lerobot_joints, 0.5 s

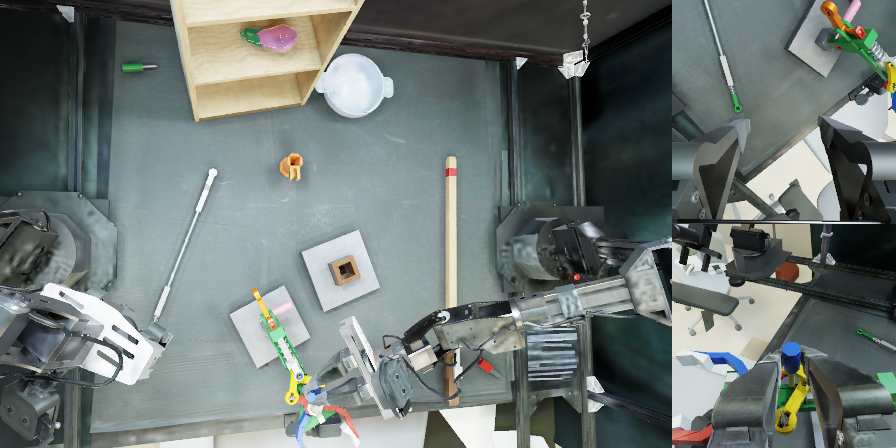R joints 18 11 24 -19 -22 15, -211 63 187, -43 86 -26, 89 45 0, 12. L joints -33 -48 42 2 71 86, -97 288 225, -19 -37 -91, -45 -79 41, 55. Camera -4 200 850, 6 -26 -96, -1 -97 26
{"right_j1.pos": 18.1, "right_j2.pos": 11.2, "right_j3.pos": 24.1, "right_j4.pos": -18.5, "right_j5.pos": -22.4, "right_j6.pos": 15.2, "right_grip.pos": 20, "left_j1.pos": -33.0, "left_j2.pos": -47.7, "left_j3.pos": 41.5, "left_j4.pos": 2.4, "left_j5.pos": 71.5, "left_j6.pos": 85.5, "left_grip.pos": 89}

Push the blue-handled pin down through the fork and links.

{"right_j1.pos": 17.9, "right_j2.pos": 11.6, "right_j3.pos": 24.6, "right_j4.pos": -19.4, "right_j5.pos": -22.8, "right_j6.pos": 15.7, "right_grip.pos": 1, "left_j1.pos": -33.0, "left_j2.pos": -47.7, "left_j3.pos": 41.5, "left_j4.pos": 2.4, "left_j5.pos": 71.5, "left_j6.pos": 85.5, "left_grip.pos": 90}
